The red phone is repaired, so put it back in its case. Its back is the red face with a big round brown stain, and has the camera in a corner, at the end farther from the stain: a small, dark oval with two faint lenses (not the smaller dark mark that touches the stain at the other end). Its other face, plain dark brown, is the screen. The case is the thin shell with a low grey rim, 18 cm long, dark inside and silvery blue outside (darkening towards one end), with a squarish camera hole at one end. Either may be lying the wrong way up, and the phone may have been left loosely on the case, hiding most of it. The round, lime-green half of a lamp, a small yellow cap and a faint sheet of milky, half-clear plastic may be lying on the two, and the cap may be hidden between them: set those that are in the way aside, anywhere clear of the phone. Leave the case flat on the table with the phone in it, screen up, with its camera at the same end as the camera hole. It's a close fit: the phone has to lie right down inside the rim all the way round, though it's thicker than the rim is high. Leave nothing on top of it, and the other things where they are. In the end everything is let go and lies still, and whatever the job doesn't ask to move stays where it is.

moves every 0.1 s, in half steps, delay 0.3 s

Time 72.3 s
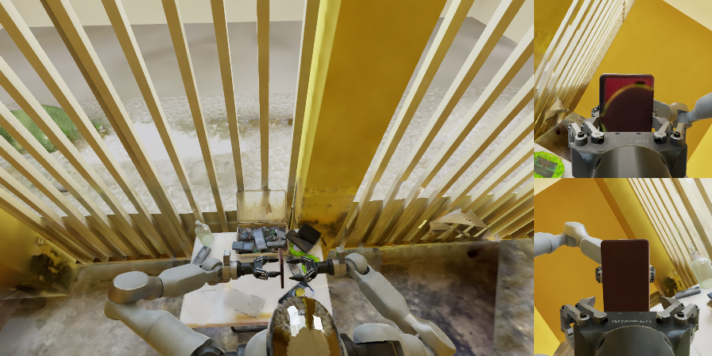C550 R513768348400500493494550587097e636762278 L512763351600501506506451413080e384702304

R486500496
R486500496
R486500496e501498506
R490498497e505494507
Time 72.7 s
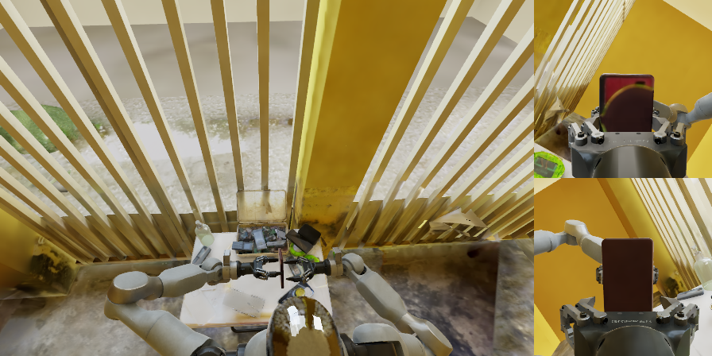C550 R509768347400499492493549587097e635763279 L512763351600501506506452413080e384702304

R496500498
hold
hold
hold
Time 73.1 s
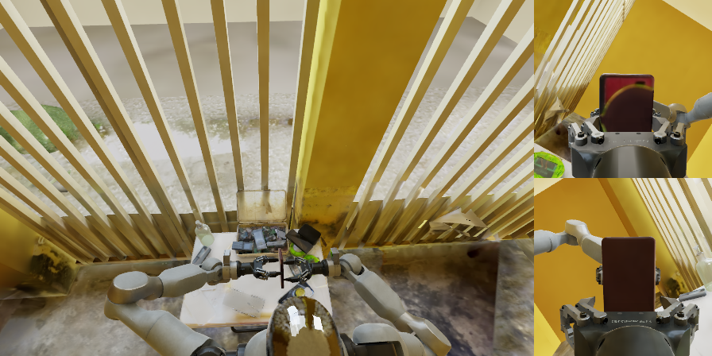C550 R508768347400499492493549587097e634763280 L512763351600501506506452413080e384702304

R500500500500500500460
R500500500500500500460
R500500500500500500460
R500498498502500500460
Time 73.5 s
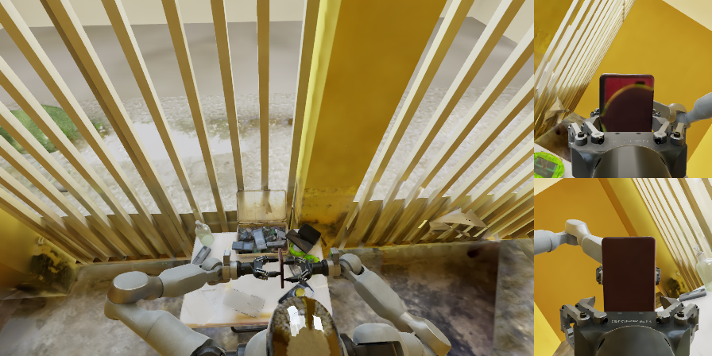C550 R508768347400499492493549587092e635763280 L512763351600501506506452413080e384702304

R500498498502500500460
R500498498500500500460
hold
hold
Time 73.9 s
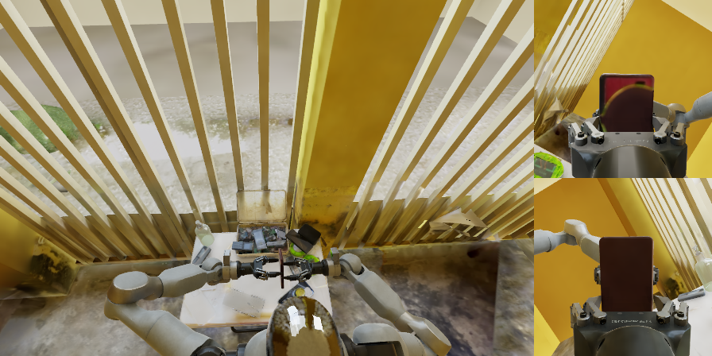C550 R508768347400499493493548587079e635763280 L512763351600500506505452413080e384702304

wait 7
L498502502500500500514
L496502501500500500514
L468500500500500500511
L442500493e485488472
R530512504505496493490 L435514490505502507500e483482463
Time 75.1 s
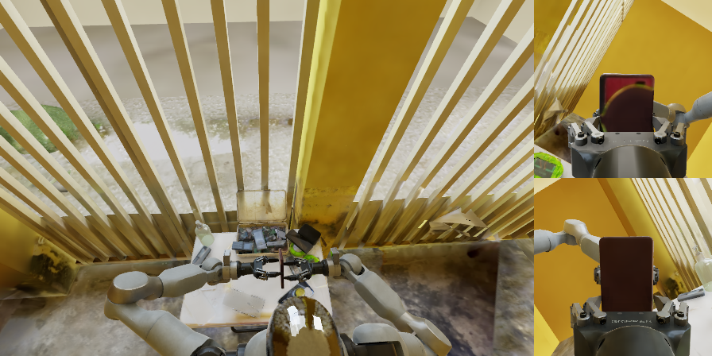C550 R507768347400499493493548587079e635763280 L512763352600500506506451413088e384702303

R558520507510492485490 L440524484508504513500
R566522517512492483490 L445522485506504515500
R564522516517490480490 L472532484509504521500
R566530517519486474490 L496544483513506528500
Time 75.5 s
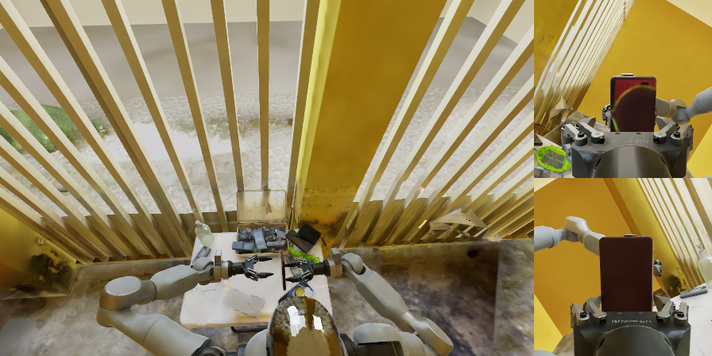C550 R511769345401502489492547588079e636761280 L501764352600503507508454412092e382700299

R543518514512492483490 L507526481508506517500
R540520515512492483490 L517528480508506519500
R553532509517486476490 L525548479512508530500
R564530518522484473490 L538548475514512532500
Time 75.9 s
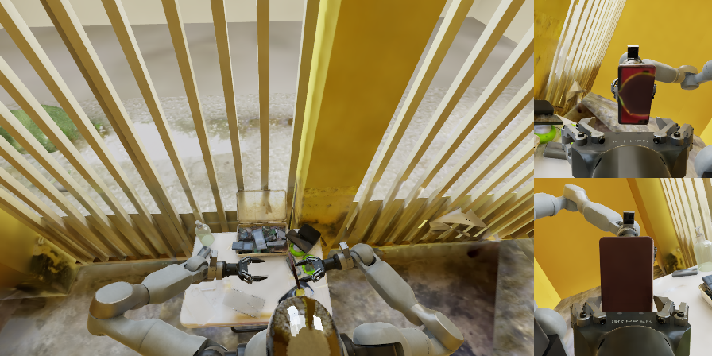C550 R525775348404520482490538592079e642752285 L495772351598520507514463408092e380696294

R561530514520484472490 L543550475512514532500
R557530513519484474490e517454528 L548550474512516532500
R557532513521484475490e517450526 L548552474512516532500
R559534514520484472490 L550552474510516530500e540486562
